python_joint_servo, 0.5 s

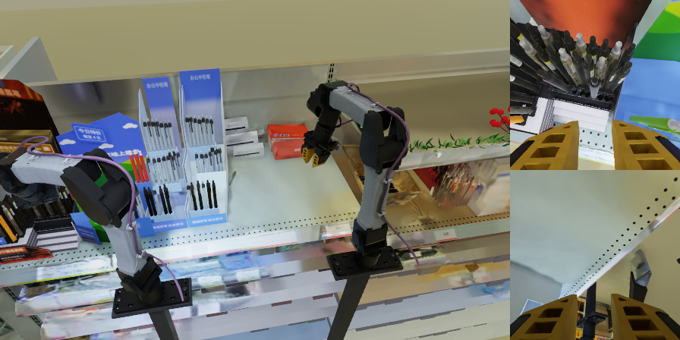R joints 10 100 93 -88 -17 66, 282 -213 314, -14 28 -95, -84 -54 -4, 22. L joints 58 88 77 -52 25 39, 251 582 327, 57 12 -81, 23 -97 1, 22. Camera -507 117 1004, 74 -13 -66, -18 -98 0
right.servo_j([0.167, 1.745, 1.619, -1.539, -0.298, 1.147])
right.gripper.move(0.022)
left.servo_j([1.017, 1.540, 1.337, -0.903, 0.432, 0.675])
left.gripper.move(0.022)

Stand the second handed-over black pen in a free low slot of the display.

finish()
